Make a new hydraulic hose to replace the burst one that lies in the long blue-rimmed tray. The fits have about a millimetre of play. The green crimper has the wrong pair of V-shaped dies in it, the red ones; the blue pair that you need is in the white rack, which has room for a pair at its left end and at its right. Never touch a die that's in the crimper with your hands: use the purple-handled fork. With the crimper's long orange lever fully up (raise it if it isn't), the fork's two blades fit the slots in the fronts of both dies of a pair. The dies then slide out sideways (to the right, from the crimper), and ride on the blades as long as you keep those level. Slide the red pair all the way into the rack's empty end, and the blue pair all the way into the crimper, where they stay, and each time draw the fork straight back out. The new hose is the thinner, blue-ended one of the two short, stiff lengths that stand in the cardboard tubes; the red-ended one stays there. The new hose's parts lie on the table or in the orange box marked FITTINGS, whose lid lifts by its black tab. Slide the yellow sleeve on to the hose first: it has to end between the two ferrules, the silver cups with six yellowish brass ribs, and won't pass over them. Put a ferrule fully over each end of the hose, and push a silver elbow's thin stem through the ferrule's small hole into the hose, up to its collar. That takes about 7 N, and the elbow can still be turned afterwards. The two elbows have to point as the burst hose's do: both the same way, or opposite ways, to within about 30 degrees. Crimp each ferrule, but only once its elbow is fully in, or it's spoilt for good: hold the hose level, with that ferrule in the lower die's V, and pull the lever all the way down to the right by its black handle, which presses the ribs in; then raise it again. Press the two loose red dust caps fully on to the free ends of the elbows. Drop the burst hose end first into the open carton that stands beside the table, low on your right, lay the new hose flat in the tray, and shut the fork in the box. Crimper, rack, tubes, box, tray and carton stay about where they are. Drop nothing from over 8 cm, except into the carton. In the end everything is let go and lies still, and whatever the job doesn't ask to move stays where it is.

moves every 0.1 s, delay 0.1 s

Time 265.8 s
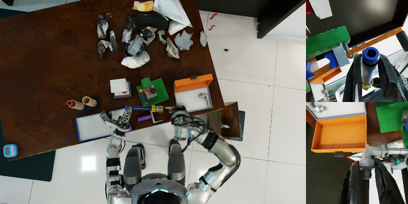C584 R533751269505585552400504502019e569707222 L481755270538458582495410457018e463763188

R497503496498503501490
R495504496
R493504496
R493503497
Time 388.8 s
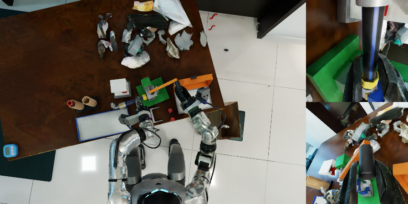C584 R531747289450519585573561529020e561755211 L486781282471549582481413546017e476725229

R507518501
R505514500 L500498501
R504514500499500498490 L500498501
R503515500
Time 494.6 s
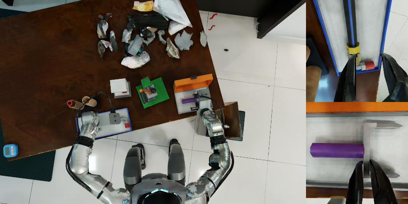C584 R560795276485585551598506518008e573743213 L443780247499599485520485403030e440715212

hold
R500501500500500500520
R500501500500500500520
R500501499500500500514
R500501499
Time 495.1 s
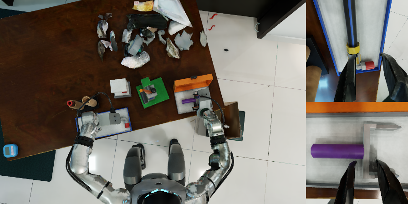C584 R560795277485584552598507518026e573743213 L443780247499599485520485403030e440715212

hold
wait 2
R500494498
R500489497
R499484496
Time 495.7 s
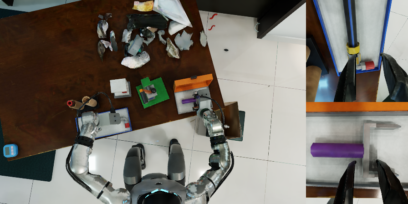C584 R560794276486584552598505518027e573743212 L443780247499599485520485403030e440715212

R499483495
R499485495
R498484498500500502500
R498484501502501502500
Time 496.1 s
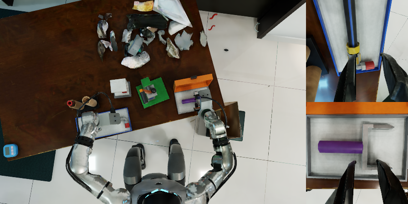C584 R560789275486584552598505519027e575741212 L443780247499599485520485403030e440715212

R498483503503501501500
R497481504504500501500
R498485502
R497485506504500501505
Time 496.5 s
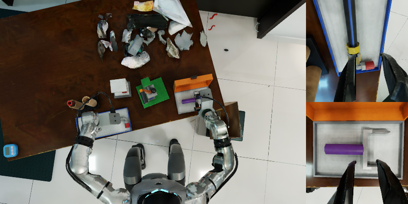C584 R560784276486583554598505518027e576740212 L443780247499599485520485403030e440715212

R496486509506500501505
R495485512507501501500
R494484513508500502500
R494485513508500502500
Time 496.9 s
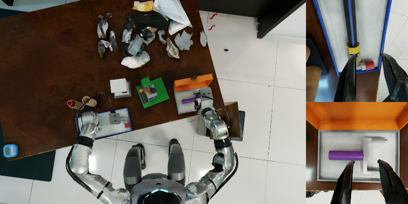C584 R559780279485579560598505518031e576740212 L443780247499599485520485403030e440715212

R495485513508500501500
R497488510506501501500
R497489510506501501500
R497488511507500500500
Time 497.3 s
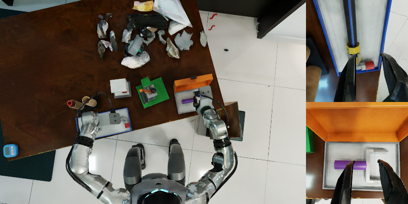C584 R557777282484575564598505518031e575740213 L443780247499599485520485403030e440715212

R495486513508500500500
R495485514509500500500
R495485514509500501500
R495485514508500501500
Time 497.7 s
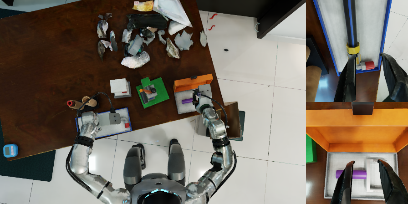C584 R556773286484569571598504518031e574740213 L443780247499599485520485403030e440715212

R496489510506500500500
R497490510506501500507
R497490511506501500507
R496487513507500500500
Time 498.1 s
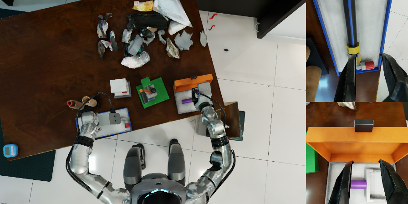C584 R554769291484562576598503519037e573740214 L443780247499599485520485403030e440715212

R497487513508501500500
R497488513508501500500
R496487513508500501500
R498490510506500500500
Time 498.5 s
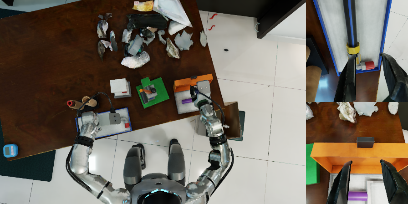C584 R553765295484555582598501518038e572741216 L443780247499599485520485403030e440715212

R499494505503500500500
R499497502
R499497501
R499498501
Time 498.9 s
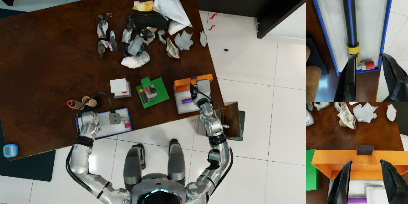C584 R552764297484553583598501518038e571740216 L443780247499599485520485403030e440715212

R499498501
R499498501
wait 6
R500502503
R499503505
R499504507
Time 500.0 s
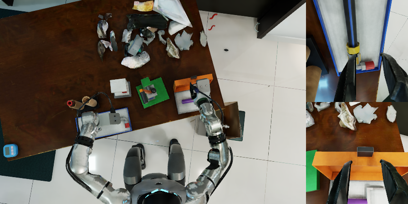C584 R552764297484553583598501518038e571740217 L443780247499599485520485403030e440715212

R499504506
R500504506
R500503505
R500503505
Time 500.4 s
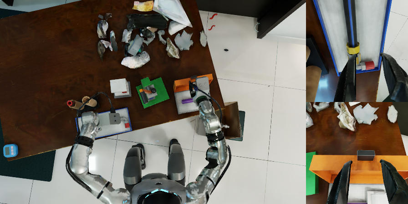C584 R552765299484553583598501518038e569740218 L443780247499599485520485403030e440715212

R499503504
R499502504
R499501504
R499501503
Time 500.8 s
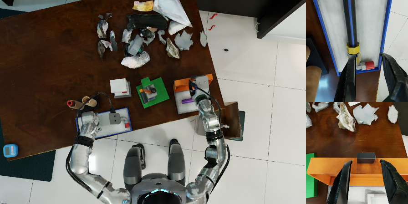C584 R552766301485553583598501517038e568740219 L443780247499599485520485403030e440715212

R499502503
R499502503
R499501504
R499501504
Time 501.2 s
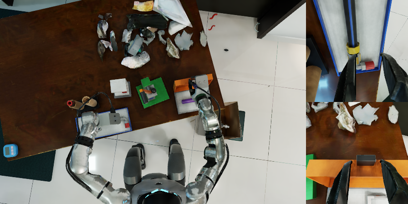C584 R551767302485553583598501517038e567740220 L443780247499599485520485403030e440715212

R499501503
R499502503
R498502503
R498501504
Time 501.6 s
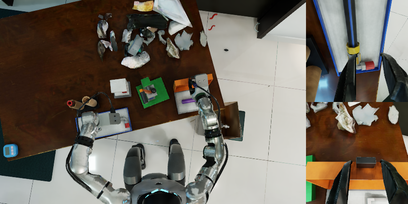C584 R551768303485553583598501517038e566740221 L443780247499599485520485403030e440715212

R499500502
hold
hold
hold
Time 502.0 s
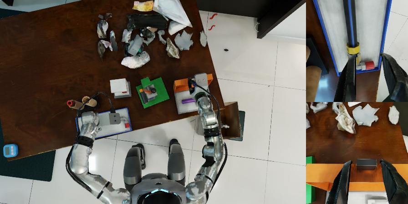C584 R551768303485553583599501517038e566739221 L443780247499599485520485403030e440715212

hold
R499500501501500499463
R499500501500500499463
R501498495506500501476
R502497489511499502476
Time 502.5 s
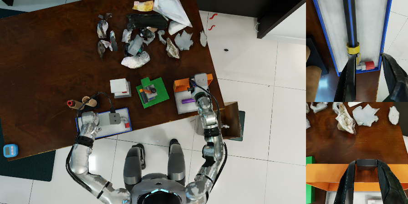C584 R551768303484552584598501518026e567741220 L443780247499599485520485403030e440715212

R500496488511499503475
R502497487511500502490
R503497486512500503490
R502498487512500502490
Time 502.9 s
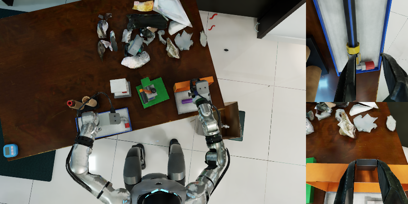C584 R552766299483537591598501519026e570746213 L443780247499599485520485403030e440715212

R502498487512500503490
R503499486512501502490
R503499487511500502490
R503500488510500502490
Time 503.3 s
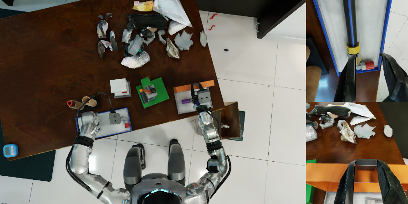C584 R553766294482523596598501518026e572750206 L443780247499599485520485403030e440715212

R503501489510500502490
R503501489510501502490
R503502490509501502490
R503502491508500502490
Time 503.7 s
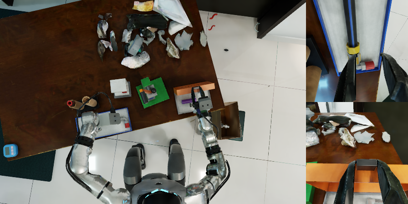C584 R553766291482511598598501518026e572754201 L443780247499599485520485403030e440715212

R503502491507500501490
R503502492506500501490
R503502492505501501490
R503503493505501501490
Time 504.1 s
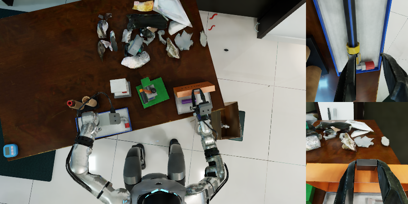C584 R554766288482503598598501518026e571756199 L443780247499599485520485403030e440715212

R503502494505500501490
R503502495504500501490
R503502495503501501490
R503502495503501501490
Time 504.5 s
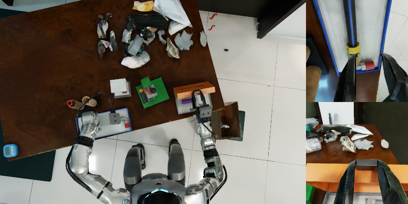C584 R554766287482498598598501518026e570757198 L443780247499599485520485403030e440715212

R503503495503501501490
R503503495503501501490
R503502495503501501490
R503502495503501501490
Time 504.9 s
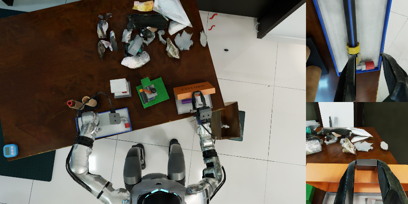C584 R554766286482494598598501518026e569758197 L443780247499599485520485403030e440715212

R503503495503500501490
R503503495503500501490
R503502495503501501490
R503502494503501501490
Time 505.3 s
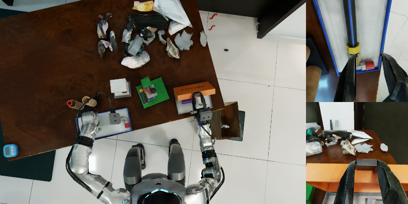C584 R554767285481490598598501519026e568759196 L443780247499599485520485403030e440715212

R503502494503501501490
R503502495503501501490
R503502496502501500514
R502502497501501500510
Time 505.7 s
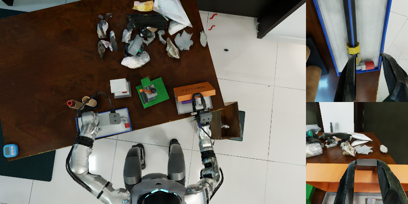C584 R555767284482487597598501518027e567759196 L443780247499599485520485403030e440715212

R501502498500500500507
R501504498
R501504498
R502504499
R502504499
R502504498
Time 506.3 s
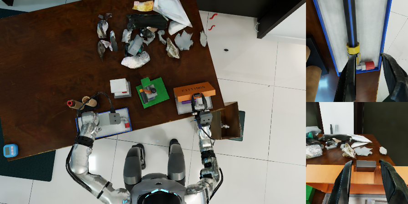C584 R555766284482486597598500519035e567759196 L443780247499599485520485403030e440715212

R501504498
R501503498
R501504498
R501504498
R502504498
R501504498
R502504498
R501503502491501499500
R500503506483501498500
R496504508477500497500
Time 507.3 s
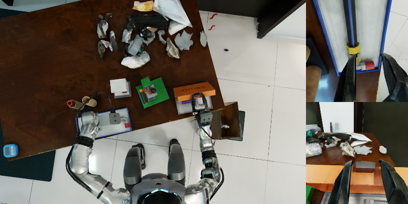C584 R555766285482490598598499518035e568758196 L443780247499599485520485403030e440715212

R494507507475499498500
R494507507475499498500
R495506507475500498500
R496507506474500498500
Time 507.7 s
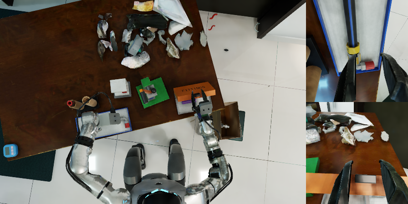C584 R554765289481520596598499519035e575751200 L443780247499599485520485403030e440715212

R497509505474500497500
R500513496481501498500
R503517487488501500500
R505517483494501500500
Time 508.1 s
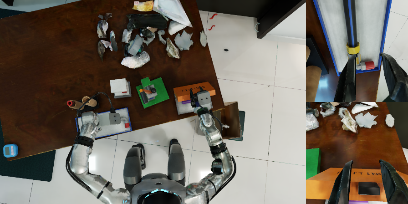C584 R553767289482540590598500520035e576746206 L443780247499599485520485403030e440715212

R504510486497501500500
R504511486496501500500
R504511488496501500500
R504513487497500500500
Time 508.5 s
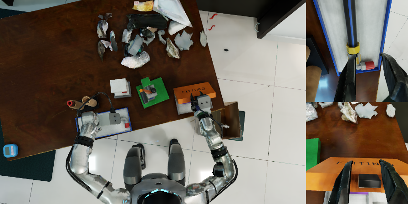C584 R553770285483543589598500519035e578747201 L443780247499599485520485403030e440715212

R505515486
R506516485
R505513487
R505510488
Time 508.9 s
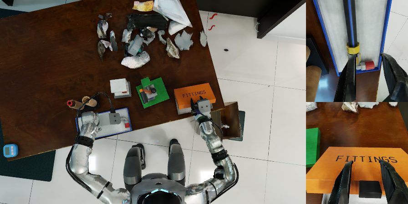C584 R554775280482545587598501519035e579748198 L443780247499599485520485403030e440715212

R505510488
R505510488
R505509489
R504510491
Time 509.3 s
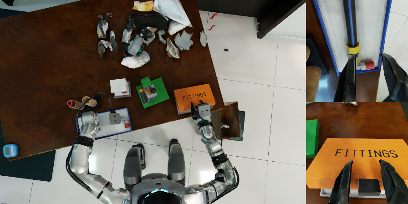C584 R555779276483545587598501519035e579749194 L443780247499599485520485403030e440715212

R504510493
R504511494
R504513493
R504514493
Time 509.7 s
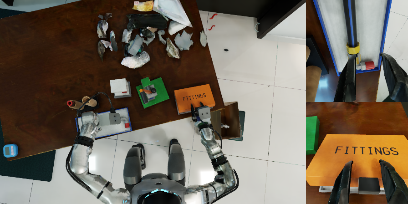C584 R555781274482544588598501519035e579750192 L443780247499599485520485403030e440715212

R504512493
R504512494
R504511494
R504511494
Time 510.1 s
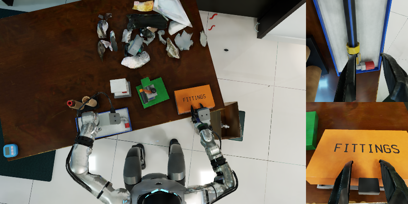C584 R556783273482544588598501519035e579751191 L443780247499599485520485403030e440715212

R504510494
R504510495
R503509495
R504509495
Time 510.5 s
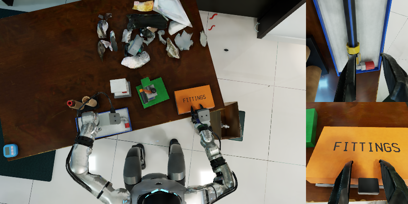C584 R556785272482544588598501519035e578751190 L443780247499599485520485403030e440715212

R503509495
R504509495
R503509494
R503509494
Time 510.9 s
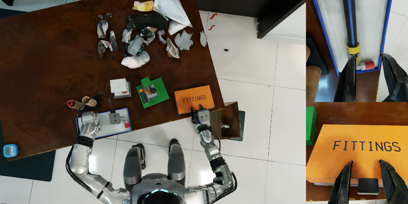C584 R556786272482544588598501519035e578752190 L443780247499599485520485403030e440715212

R503509495
R504509495
R504509494
R503509494
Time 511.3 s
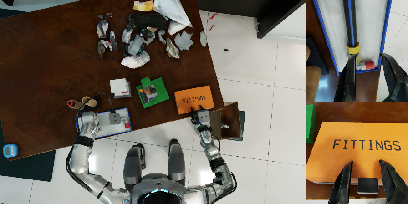C584 R556787271482544588598501519035e578752189 L443780247499599485520485403030e440715212

R503509494
R503509495
R503507495
R503507496
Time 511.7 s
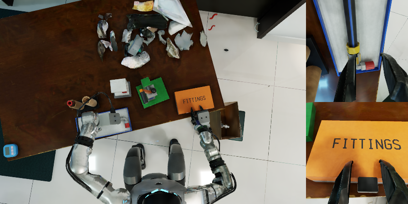C584 R556788271482544588598501519035e577752189 L443780247499599485520485403030e440715212

R503506496
R503506496
R502505496
R503505496
R503505496
R502505496
R503505496
R503505496
R503505496
R502505496
R502505496
R502505497
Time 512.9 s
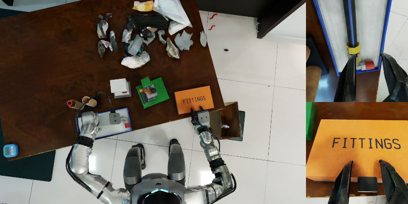C584 R556788271483544588598501519035e578752188 L443780247499599485520485403030e440715212

R502505497
R504501495498502500500e502498496
R509491490498503500500e508492490
R510479483e514484483
R506468481e516479481
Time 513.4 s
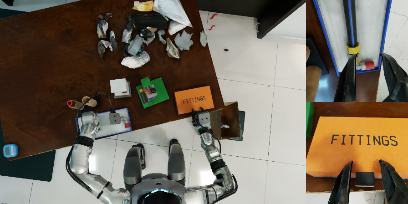C584 R559786267485546588598499518035e580750186 L443780247499599485520485403030e440715212

R498467481501499502500e515478483
R495475486e510484489
R496486493e505492494
R499493498
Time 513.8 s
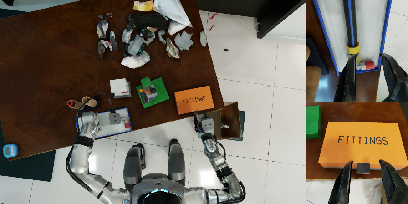C584 R558777262483544588598500519035e584744182 L443780247499599485520485403030e440715212

R502499499
R502501499
R503502499
R503502498
R502501498
R503501499
R502501499
R502501499
R503501499
R502501499
R502501499
R503501499
R502501499
R502501499
R502501499
R502501499
R502501499
R502501499
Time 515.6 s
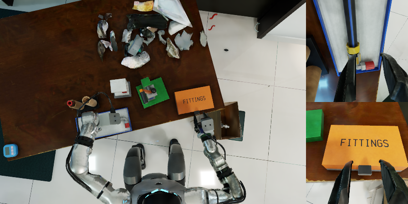C584 R558777262483544588598501519035e584744181 L443780247499599485520485403030e440715212

R502501499
hold
hold
hold
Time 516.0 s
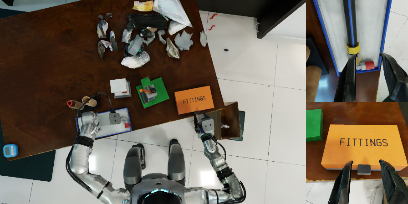C584 R558777262483544588598501518035e584744181 L443780247499599485520485403030e440715212

done
